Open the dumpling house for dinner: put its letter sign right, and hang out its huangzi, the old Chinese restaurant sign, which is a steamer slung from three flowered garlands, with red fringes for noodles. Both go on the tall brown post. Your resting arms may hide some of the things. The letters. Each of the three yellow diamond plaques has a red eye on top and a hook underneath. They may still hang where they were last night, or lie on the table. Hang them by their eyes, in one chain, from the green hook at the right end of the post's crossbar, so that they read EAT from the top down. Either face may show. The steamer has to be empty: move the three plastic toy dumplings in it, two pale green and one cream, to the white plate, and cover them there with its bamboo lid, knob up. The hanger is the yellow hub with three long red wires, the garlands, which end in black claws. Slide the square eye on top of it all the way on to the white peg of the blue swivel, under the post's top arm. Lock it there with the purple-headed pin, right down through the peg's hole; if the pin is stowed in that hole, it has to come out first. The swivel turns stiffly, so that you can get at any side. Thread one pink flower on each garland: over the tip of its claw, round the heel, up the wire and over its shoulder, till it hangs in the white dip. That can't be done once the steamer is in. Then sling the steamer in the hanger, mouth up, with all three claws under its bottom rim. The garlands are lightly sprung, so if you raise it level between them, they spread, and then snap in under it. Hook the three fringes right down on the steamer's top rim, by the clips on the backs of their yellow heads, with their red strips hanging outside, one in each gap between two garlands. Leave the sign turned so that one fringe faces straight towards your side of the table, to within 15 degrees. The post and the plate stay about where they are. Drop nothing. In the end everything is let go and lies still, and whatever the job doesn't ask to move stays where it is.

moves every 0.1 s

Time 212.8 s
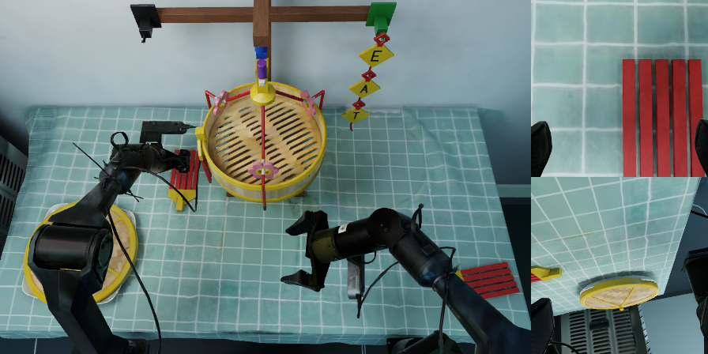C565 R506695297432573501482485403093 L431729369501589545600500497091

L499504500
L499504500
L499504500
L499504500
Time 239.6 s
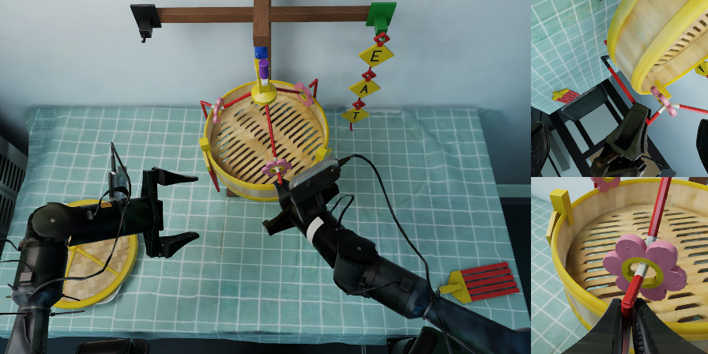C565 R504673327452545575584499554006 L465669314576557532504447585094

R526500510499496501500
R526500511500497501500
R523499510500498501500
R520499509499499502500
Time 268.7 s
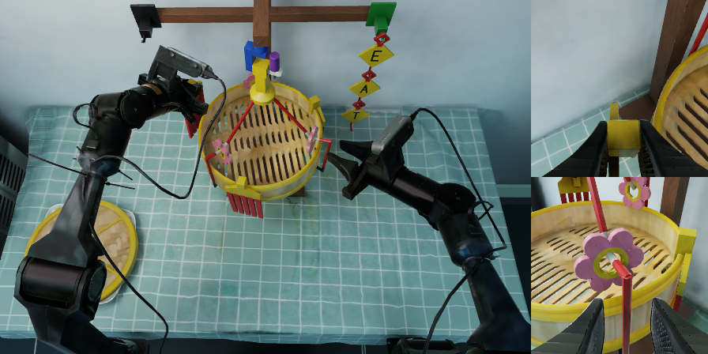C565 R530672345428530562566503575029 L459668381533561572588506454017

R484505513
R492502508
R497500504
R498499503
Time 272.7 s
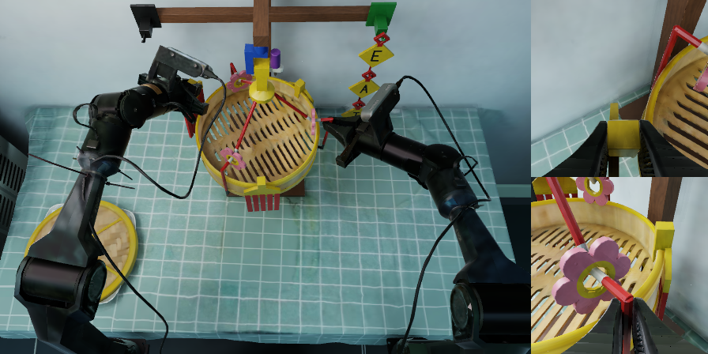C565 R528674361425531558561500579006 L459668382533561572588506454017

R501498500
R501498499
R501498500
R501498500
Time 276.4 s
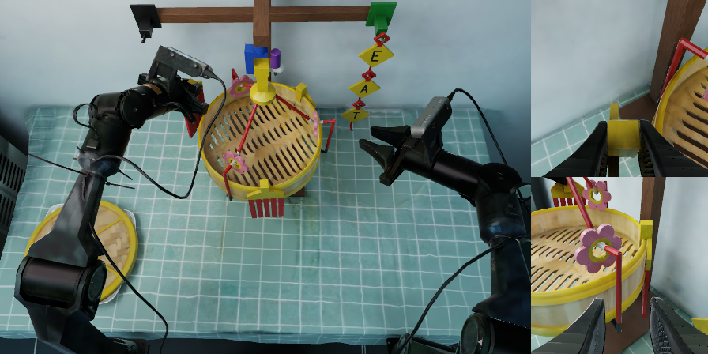C565 R545666348424530558561502579027 L459668382533561572588506454017

hold
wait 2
L506501494500499502490
L512503489500499504490
L513503488500499503490
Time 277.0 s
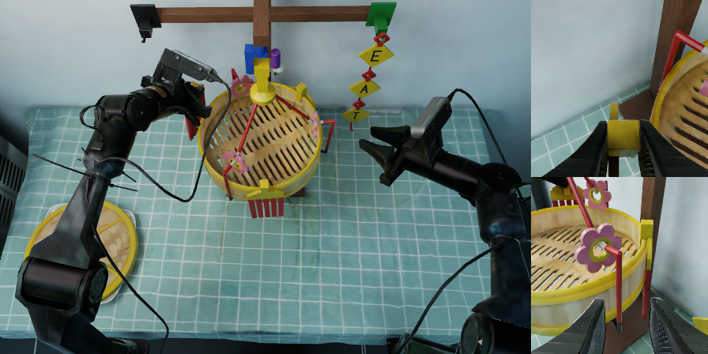C565 R545666348424530558561502579027 L461669380531563571588509453017

L512500490
L508496493
L506495495
L505496496
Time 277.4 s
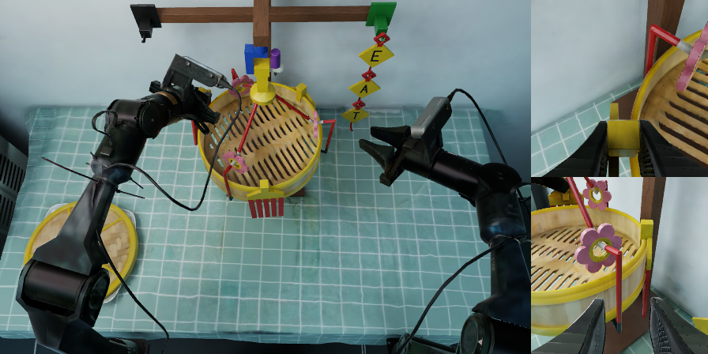C565 R545666348424530558561502579027 L464670378531564571588510453017

L505496496
L505499496
L504500497
L502502498
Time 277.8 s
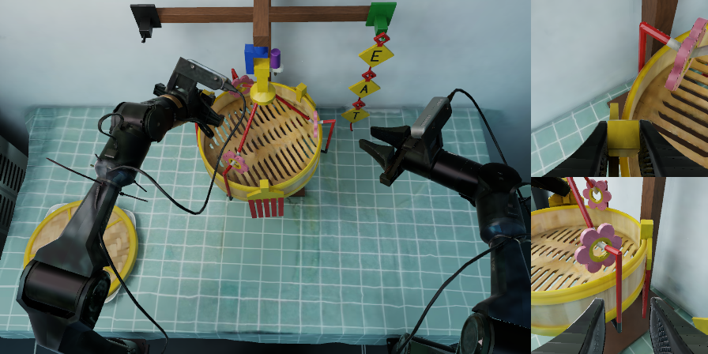C565 R545666348424530558561502579027 L466671377530564571588510453017

L502503498
L500505499
L499505499
L498505500
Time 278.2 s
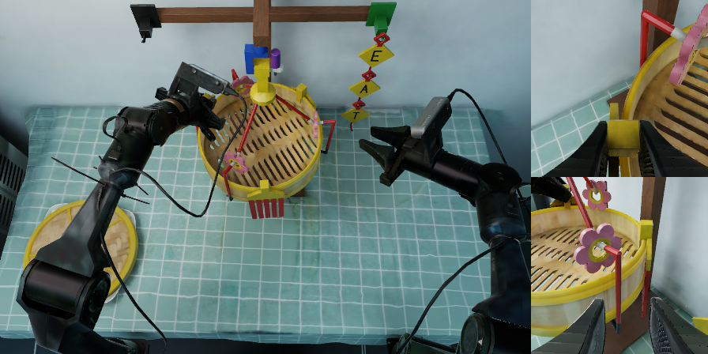C565 R545666348424530558561502579027 L466674377530564571588510454017

L497504500
L497503500501500498490
L497503499
L496503500
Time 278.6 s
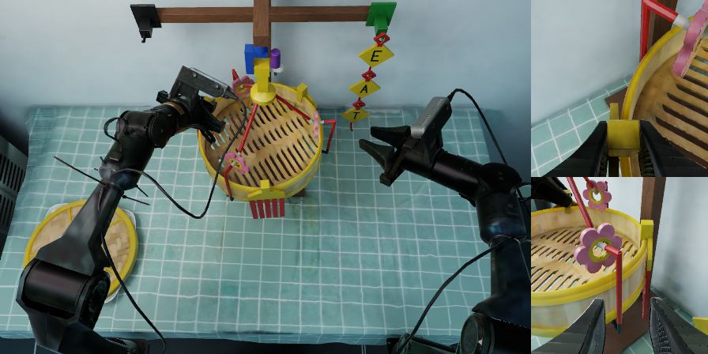C565 R545666348424530558561502579027 L466677377531564570588509453017

L496501500
L498498499
L498497499
L499497499
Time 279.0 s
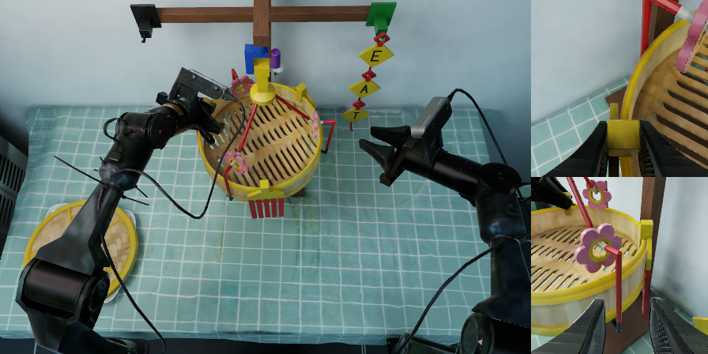C565 R545666348424530558561502579027 L465678377531564570588509453017

L499496499
L498496499
L499496499
L499497500
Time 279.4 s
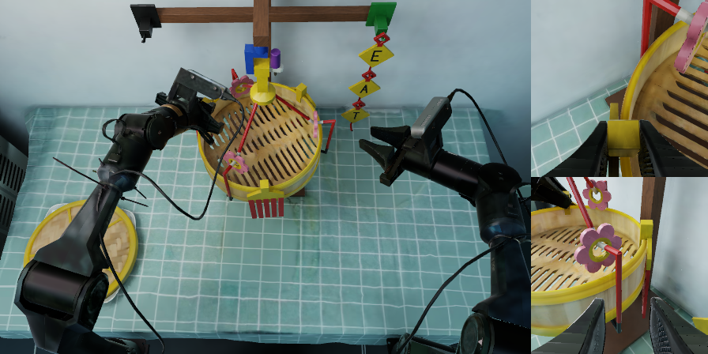C565 R545666348424530558561502579027 L465677377531563571588509454017

L499498500
hold
hold
hold
L500500500500500500520
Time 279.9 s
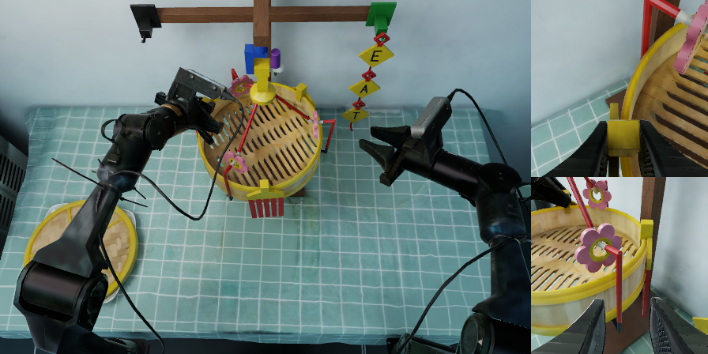C565 R545666348424530558561502579027 L465677377531563571588508454019

L500500500500500500520
L500500500500500500514
hold
hold
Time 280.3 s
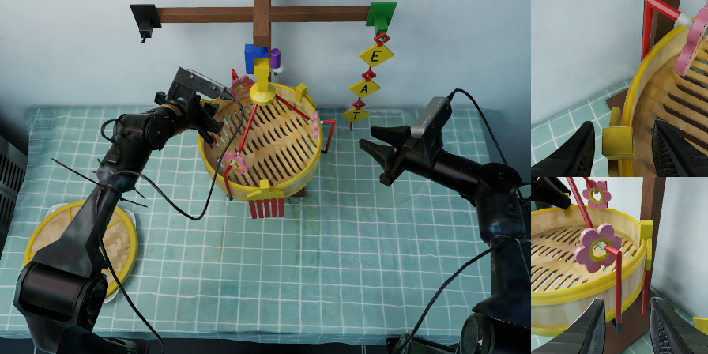C565 R545666348424530558561502579027 L465676377531562572588509454035

hold
hold
L497496492
L494490485498500500500
L491485479
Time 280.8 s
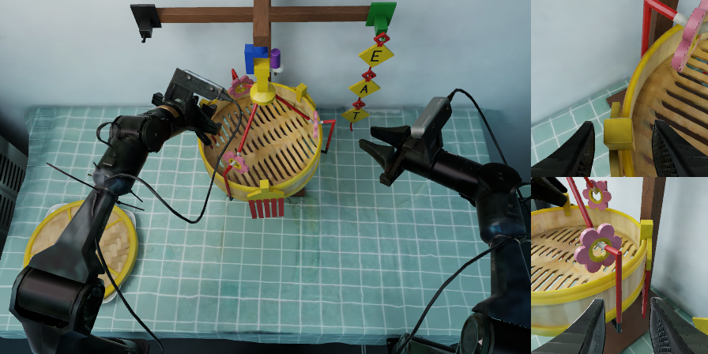C565 R545666348424530558561502579027 L464674375531562572588509454035

L490482476
L489481472
L488480469
L488480472
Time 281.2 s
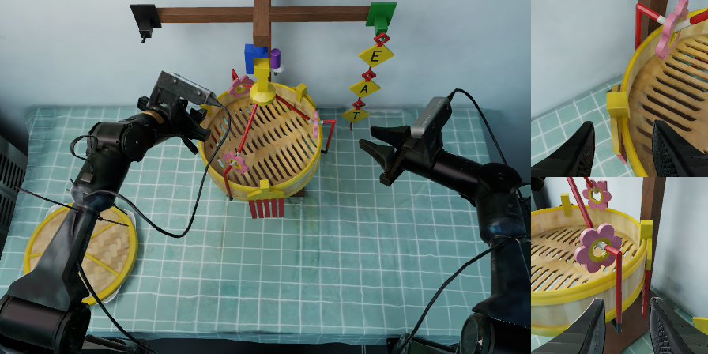C565 R545666348424530558561502579027 L460666366532562572588508454035

L489481476
L493490485
L496496493
L498499498
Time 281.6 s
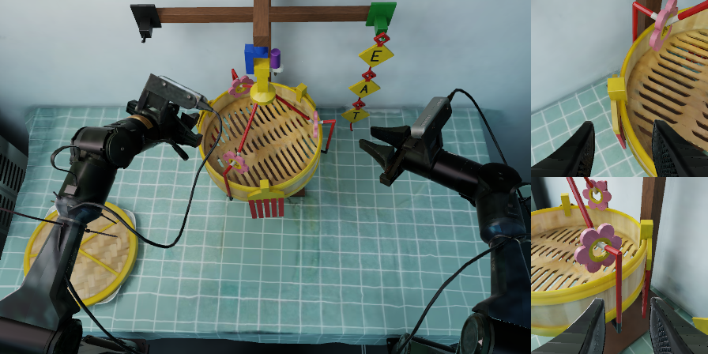C565 R545666348424530558561502579027 L458662362532563571588508453035

hold
hold
hold
hold
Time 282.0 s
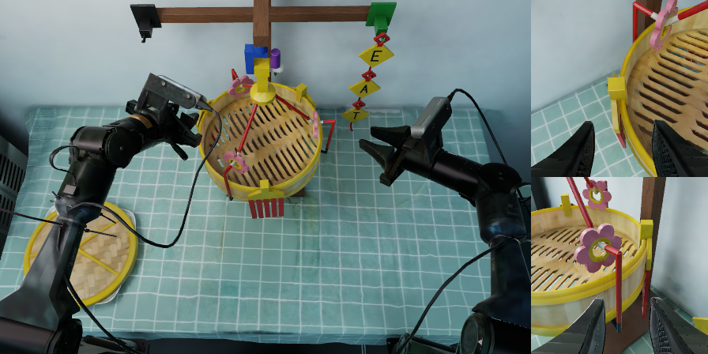C565 R545666348424530558561502579027 L458662362532563571588508453035

hold
hold
hold
hold
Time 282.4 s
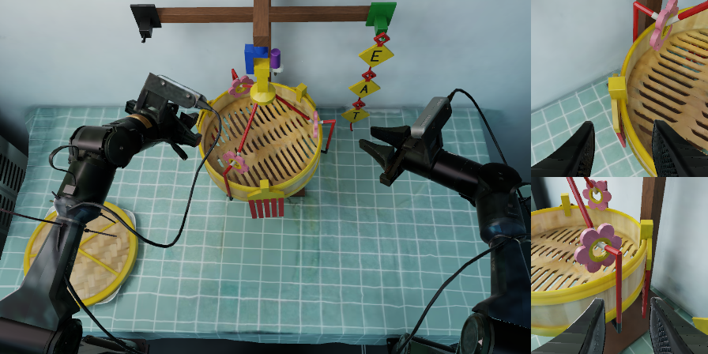C565 R545666348424530558561502579027 L458662362532563571588508454035

hold
hold
hold
hold
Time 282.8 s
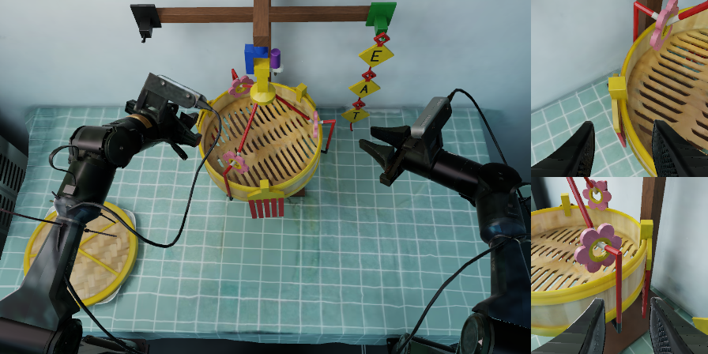C565 R545666348424530558561502579027 L458662362531563571588508454035

hold
hold
hold
hold
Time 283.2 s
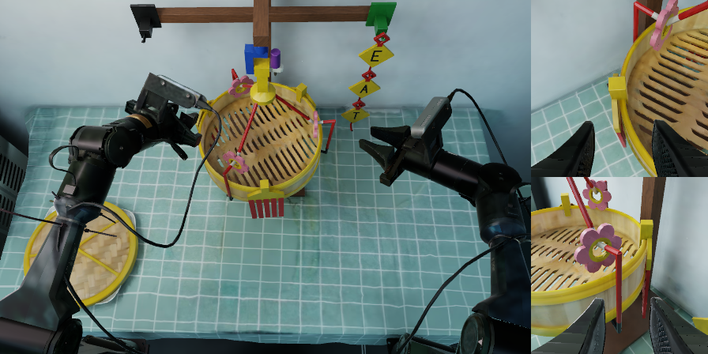C565 R545666348424530558561502579027 L458662362531563571588508454035

hold
hold
hold
hold
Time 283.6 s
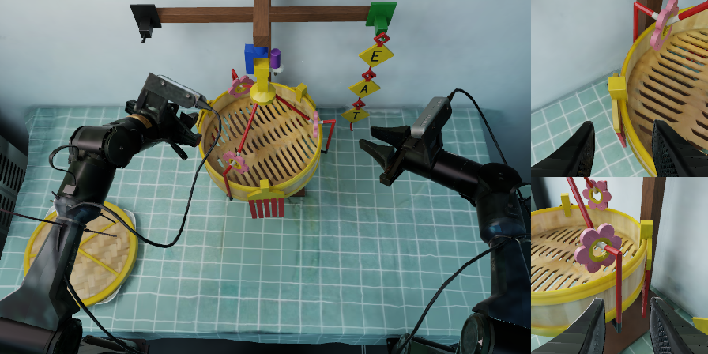C565 R545666348424530558561502579027 L458662362531563571588508454035

done
